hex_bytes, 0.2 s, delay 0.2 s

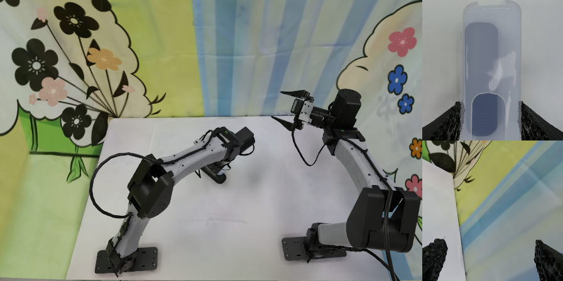R 202 606 491, -86 12 49, 31 -65 70, 80. L -11 821 400, -24 93 29, 68 -6 73, 51. Camera 898, -2 86 52, 100 3 0

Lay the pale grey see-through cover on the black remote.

8008008007FC8037F525980B8087F87FE7F47FD92E
